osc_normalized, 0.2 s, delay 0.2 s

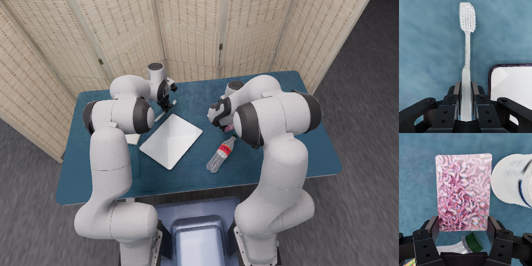R 505 -192 70, 0 0 -100, 25 -97 0, 54. L 675 162 41, 0 1 -100, -64 -77 -1, 11. Camera -166 -17 1122, 52 -1 -85, -5 -100 -2

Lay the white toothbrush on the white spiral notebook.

[0.000, 0.000, 0.000, 0.000, 0.000, 0.000, 0.00, -0.007, -0.011, 0.022, 0.000, 0.000, 0.000, 0.99]
